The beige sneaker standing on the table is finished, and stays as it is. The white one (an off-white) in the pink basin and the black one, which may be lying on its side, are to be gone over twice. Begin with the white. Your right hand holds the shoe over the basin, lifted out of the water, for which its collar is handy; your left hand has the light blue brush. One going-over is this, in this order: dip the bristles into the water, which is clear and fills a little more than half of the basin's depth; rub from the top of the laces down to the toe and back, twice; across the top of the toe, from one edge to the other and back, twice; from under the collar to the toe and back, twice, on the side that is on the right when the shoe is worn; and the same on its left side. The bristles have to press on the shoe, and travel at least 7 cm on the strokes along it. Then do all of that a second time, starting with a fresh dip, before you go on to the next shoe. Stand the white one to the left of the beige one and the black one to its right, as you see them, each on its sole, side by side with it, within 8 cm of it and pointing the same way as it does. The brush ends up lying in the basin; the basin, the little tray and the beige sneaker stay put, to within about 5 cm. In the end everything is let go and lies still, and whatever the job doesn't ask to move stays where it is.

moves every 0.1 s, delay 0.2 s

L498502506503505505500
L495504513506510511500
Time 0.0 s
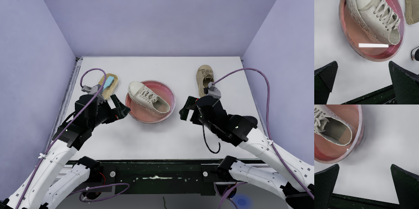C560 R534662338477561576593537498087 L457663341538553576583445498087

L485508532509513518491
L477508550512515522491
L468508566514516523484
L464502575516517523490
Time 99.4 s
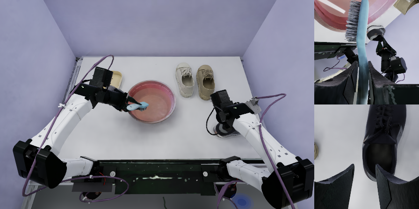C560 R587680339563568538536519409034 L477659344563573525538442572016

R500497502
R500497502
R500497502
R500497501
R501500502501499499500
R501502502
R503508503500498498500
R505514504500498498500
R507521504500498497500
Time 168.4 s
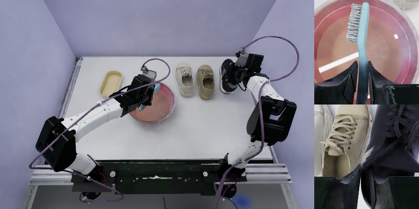C560 R591679403482563575597524503011 L489674368534562571592493461016

R505540502500497497491 L499553499502499502490
R505534504501497497491 L500546500503499501490
R505524505502497498491 L501532501504499499490
R505518505503498498491 L502523501505499499490
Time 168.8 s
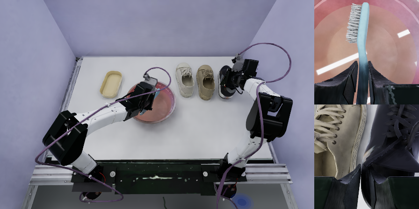C560 R591689402483567572597522502011 L489687368533563570592496460016

R505515504503498498491 L501516500504498499490
R504515503502498498491 L500513499503498500490
R504514502501498498491 L499511497
R504514502 L497510496
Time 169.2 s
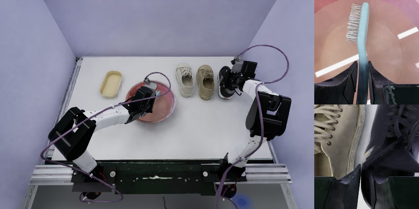C560 R592692402483566573598522503011 L490695369534561571592496460016

R503514501 L497510495
R503514501 L497509495
R503513501 L497509495
R502510500 L497509495
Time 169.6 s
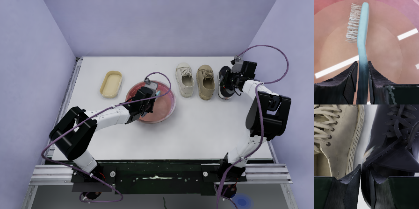C560 R592692403483566573598521503011 L490695370534561572592496460016

R501504500 L497508496
L497506497
L498502499
hold
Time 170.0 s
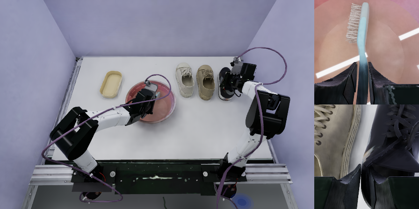C560 R593695403484566573598520504011 L489697369533561572592497461016

hold
hold
hold
R498504497498500501491
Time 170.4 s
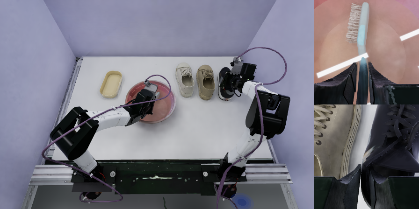C560 R593695403484566573598520504011 L489697369532560573592498461016

R497509494496500502491 L500500499
R497513491495500502508 L500501499500500499514
R496516488493500503500 L500501499500500499512
R496515488493500503516 L500501499500500499522
R496514489493500502515 L501500500500501499512
R496512488493500502519 L501497500500501499509
R496510487493501503509 L501495500501501499500
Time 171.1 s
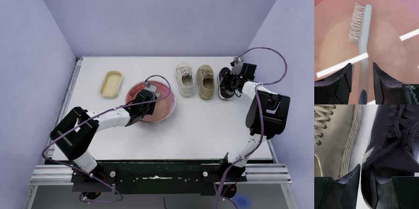C560 R593695403483566574598519505019 L489698369532560573592498462033

R497506484492501503506 L501487499502501498500
R498502482492501504500 L501480499504501496500
R501496479492501504500 L501467499505501495500
R503489475491501504500 L501458499505501495500
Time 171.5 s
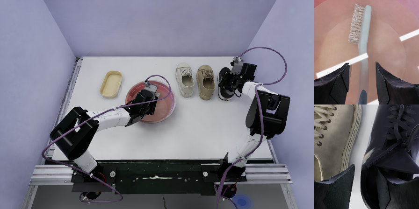C560 R593695403483565574598519506033 L489697369532560573592498462038

R503477471491501504500 L501446500503501497500
R502466469491502504500 L501441499499501500500
R500450475494501503500 L501436500496501503500
R499437481497501502500 L500434498495501504500
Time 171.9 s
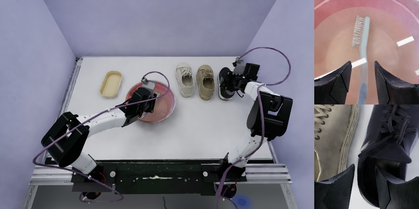C560 R595693400483566573598520505033 L489687369535555576592496461038

R497440487498500501500 L495452494493501505500
R496450487498500502500 L492469490492501506500
R495473485495500503500 L491488489493501506500
R494492482492501504500 L493496490494501505500
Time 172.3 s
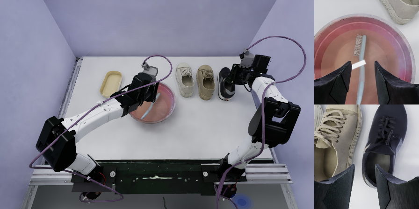C560 R597675400484562577598517506033 L491667371535554576592495461038

R495500482491501504500 L495496493496501503500
R495500483492501504500 L497493496
R496499485493502503500 L499490498
R496498486493502503500 L500488499
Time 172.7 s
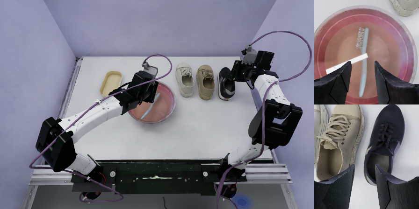C560 R597671400484562577598517507033 L489668369532560573592498462038

R496497487494502503500 L501488500
R497496489495502503500 L501492500
R497498491496501502500 L500496499
R498502493496501502500 L500498499
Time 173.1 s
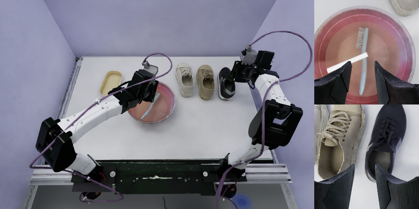C560 R596671398483564575598518507033 L489666369532561573592498461038

R499505495497501502500
R500506497
R500504500
R500503501
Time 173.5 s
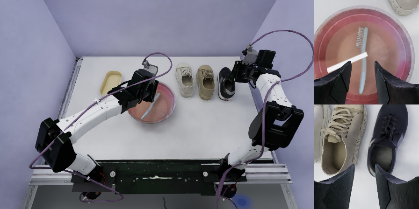C560 R596670396483566573598520506033 L489665368533561572592497461038

R500503501
R500503501
R500503501
R500503501
R500503501
R500503501
R500503501
R500503501
R500503501
R500503501
R500503500
R500503500
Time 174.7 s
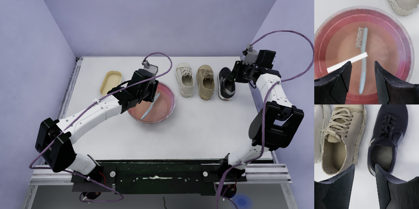C560 R596670396483566573598520505033 L489665368533561572592497461038

R500504499
R500504499
R500504499
R500502499
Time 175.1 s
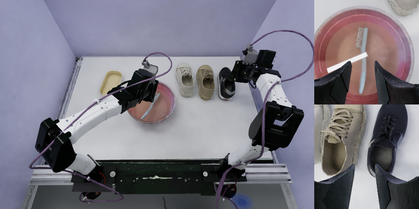C560 R596670396483565574598520505033 L489665368533561572592497461038

hold
hold
hold
hold
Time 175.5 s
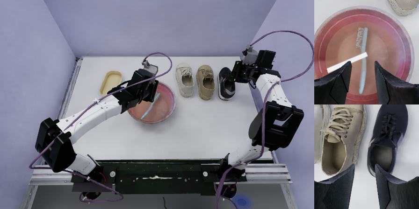C560 R596670396483566574598520505033 L489665368533561572592497461038

done
